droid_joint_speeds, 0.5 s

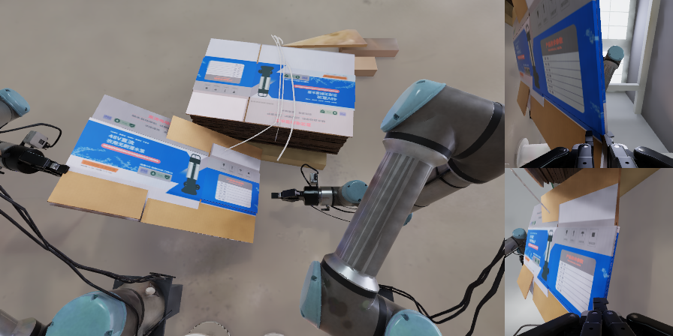R joints 64 -24 120 -106 -27 96, 380 -73 90, -2 100 -8, 5 -8 -100, 0. L joints 128 -43 80 -35 -129 -89, 346 531 387, -22 -98 4, 2 3 100, 14. Camera 124 -19 999, 38 4 -93, 5 -100 -2

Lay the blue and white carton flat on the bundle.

[0.00, 0.00, 0.00, -0.01, 0.00, 0.01, 1.00, 0.00, 0.00, 0.00, 0.00, 0.00, 0.00, 1.00]
